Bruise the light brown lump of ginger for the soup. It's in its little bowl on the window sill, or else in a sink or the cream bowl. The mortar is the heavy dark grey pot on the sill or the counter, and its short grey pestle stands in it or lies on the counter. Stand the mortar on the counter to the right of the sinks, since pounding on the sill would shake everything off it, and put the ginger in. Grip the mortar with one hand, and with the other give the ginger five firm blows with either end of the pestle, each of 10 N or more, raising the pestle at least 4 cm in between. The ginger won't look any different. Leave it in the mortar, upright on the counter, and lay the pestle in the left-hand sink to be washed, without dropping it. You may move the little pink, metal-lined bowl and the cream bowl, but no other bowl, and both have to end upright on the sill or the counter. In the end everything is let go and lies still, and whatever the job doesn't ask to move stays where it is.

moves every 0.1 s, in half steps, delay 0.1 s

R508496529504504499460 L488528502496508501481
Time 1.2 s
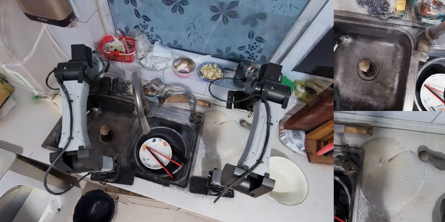C559 R579651350507589545599500485098 L440651367506588546599499489098

R514494557505508496460 L475554502495516504481
R521490584509512495462 L469578502493524505490
R524484598513514493483 L468578505496530506500
R526478597516516492491 L472568510501534504500
R520478569515514495500 L483538512505528502500
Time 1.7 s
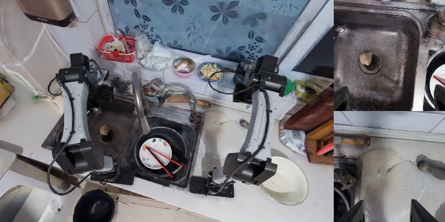C559 R581653361509589545598499481043 L435665366508592537598499482080

R520480569515514495500 L483542512505530502500
R520482576515514495500 L479554514503532503500
R522480592516514492500 L472578510497532503500
R517486572513512493500 L480558509498526501500
R519488572513512493500 L481556511499528503500
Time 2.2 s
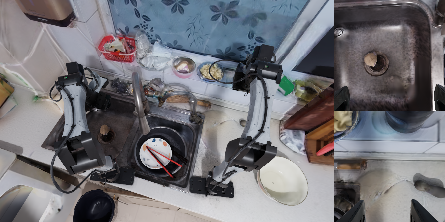C559 R585652375515586549597497475043 L429677366511594534595501467080

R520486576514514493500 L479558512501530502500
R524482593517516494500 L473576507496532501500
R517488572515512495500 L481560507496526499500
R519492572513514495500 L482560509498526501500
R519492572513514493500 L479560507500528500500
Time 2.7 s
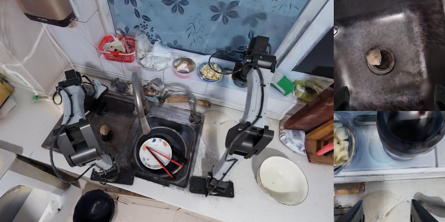C559 R589652389521583552595496468043 L423690367513595528589501454080

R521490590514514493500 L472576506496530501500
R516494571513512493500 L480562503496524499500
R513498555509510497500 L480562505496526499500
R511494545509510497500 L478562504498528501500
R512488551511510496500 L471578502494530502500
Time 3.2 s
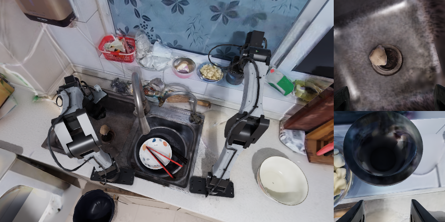C559 R592653401526580554593494463043 L418702369515596523582502442080

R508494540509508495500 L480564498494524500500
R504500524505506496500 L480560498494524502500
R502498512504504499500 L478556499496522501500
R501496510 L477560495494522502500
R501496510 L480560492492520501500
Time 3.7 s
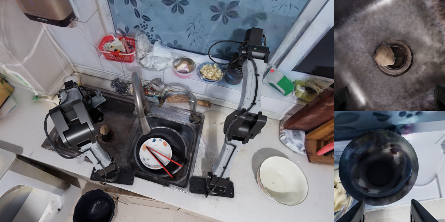C559 R593652405529578555592494460043 L413714370515597519573502432080

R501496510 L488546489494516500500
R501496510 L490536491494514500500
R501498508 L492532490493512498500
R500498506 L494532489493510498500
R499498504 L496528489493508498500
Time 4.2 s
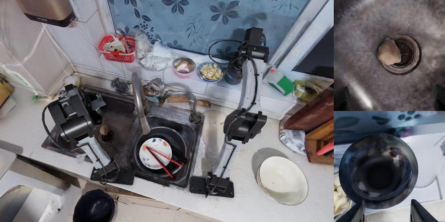C559 R593652406530577556591495459043 L410721371515598516567502426080

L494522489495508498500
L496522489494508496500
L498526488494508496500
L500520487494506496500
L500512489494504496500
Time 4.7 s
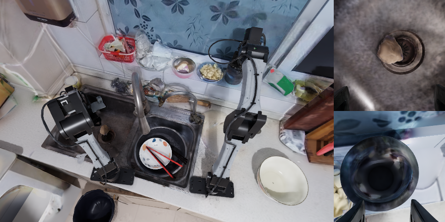C559 R593652407530577557591495459043 L408725371514598514564502423080

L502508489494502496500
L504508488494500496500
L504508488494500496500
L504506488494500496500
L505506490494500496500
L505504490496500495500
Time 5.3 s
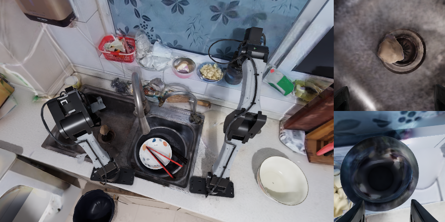C559 R593652407530577557591495459043 L408726370514598513563501422080

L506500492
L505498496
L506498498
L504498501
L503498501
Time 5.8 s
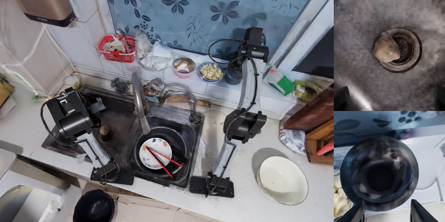C559 R593652407530577557591495459043 L408726369516598511563499422080

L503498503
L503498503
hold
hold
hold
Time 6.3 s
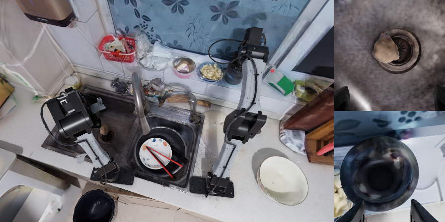C559 R593652407530577557591495459043 L408726369516598512563499422080

R485500518502496499500 L499514504497490503500
R470498536505492496500 L500530506495480504500
R457500553507488495500 L497552510490466508500
R451502560509486495500 L496572508487456511500
R469510556508490497500 L494582508484450514500
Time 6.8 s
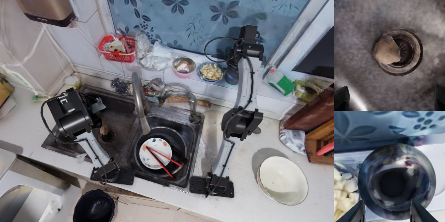C559 R588652412528575559593495463043 L408730370515598511570497428080

R488518549507492495500 L491582512484446516500
R505526539503496497500 L484582516488444519500
R514530533 L484584516488444519500
R514538529500498500500 L485582512491454518500
R514542527 L486580509493462515500
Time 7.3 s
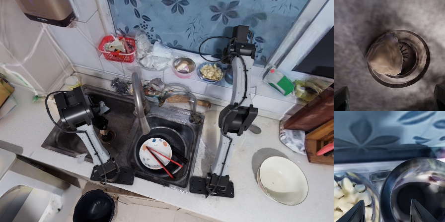C559 R585656420526574562594495466043 L409746371508600503587494451080

R511548524496498501500 L486566509498476513500
R510550522494498502500 L486558509500484513500
R509548520494498502500 L489552510502490512500
R510546516492498503500 L490550508501494510500
R510528511 L493550505501496508500
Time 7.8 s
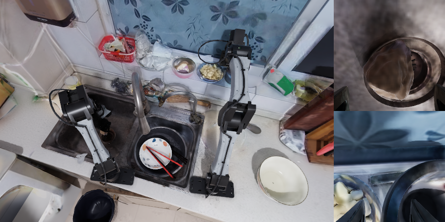C559 R585664423526576560594494466043 L408757372505600502593496462080

R508522504 L493548505501498508500
R504520501494498502460 L493534505501498508500
R503518497494498502460 L494520506501498508500
R497520499495496504477 L492510507501498508500
R500522500497498503478 L494506506501498508500
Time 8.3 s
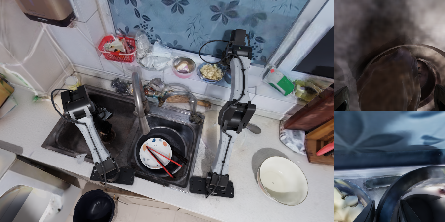C559 R587664424527576560594493466023 L409763372505600501593496463080

R498520501497498503478 L493506505501498508500
R496520501 L493506505501498508460
R498520501495498504490 L494506502500498506460
R496520501 L497506497499498504460
R496520501 L499506496499500503460
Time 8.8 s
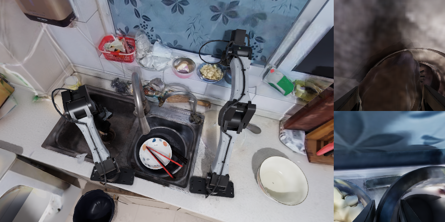C559 R587664424527575560594493466023 L408764373502600502593499463058

R496520501 L500506494498500501460
R496520501 L500506494498500501460
R498520501 L500506494
R498520501 L500506494
R504490494501498502490 L500504494
R512462487506498500490 L501504496
R514456485508498499490 L500506494
R513428459512500498490 L500474494
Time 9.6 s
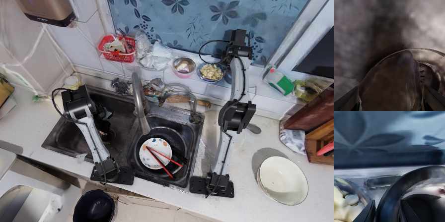C559 R587664424526576560594493468023 L408764373502600502593499463058

R512400437516502497490 L499442492
R501402413511504496490 L501414491
R492404399509506497490 L502386495502500499490
R482404390509508495490 L500368506508498499490
R485404410513508493490 L500394506508498497490
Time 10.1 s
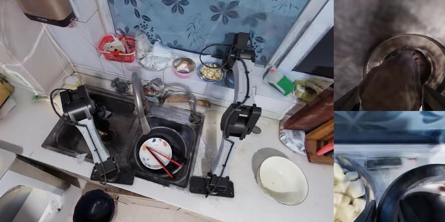C559 R585664415522579558595495471022 L408756371501600501593500464058

R486406412512508492490 L508402493505498496490
R481408411514508491490 L516404484506496492490
R474410401513506489490 L519388483507494491490
R481410416516506490490 L514398493510496492490
R483418415513506489490 L517398494512496492490
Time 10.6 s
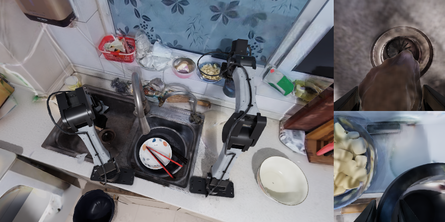C559 R580664400521582553595495470021 L408741370500600504594501465058

R485426414513508489490 L521400488512494492490
R485416410521508486490 L524388485514494491490
R499366443540508482490 L520406491512494492490
R515322482558506478490 L514434493507496491490
R529308515565508475490 L513464493504498492490
